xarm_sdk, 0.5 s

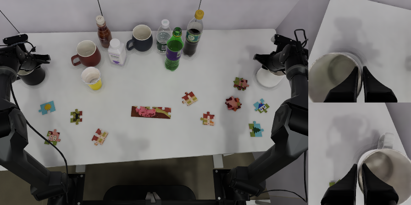R 439 -476 77, 38 -13 -92, -38 -92 -3, 7. L 456 439 76, 41 13 -90, 28 -96 -1, 8. Camera -3 -2 848, 35 -3 -94, -2 -100 2
right.set_servo_cartesian([438.9, -475.5, 77.5, -178.4, -23.7, -23.0])
right.set_gripper_position(59)
left.set_servo_cartesian([456.2, 438.7, 75.8, -179.5, -25.6, 16.3])
left.set_gripper_position(64)

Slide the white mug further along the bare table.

right.set_servo_cartesian([492.2, -481.3, 92.9, -179.1, -25.1, -20.3])
right.set_gripper_position(0)
left.set_servo_cartesian([456.0, 438.7, 75.8, -179.5, -25.6, 16.3])
left.set_gripper_position(0)
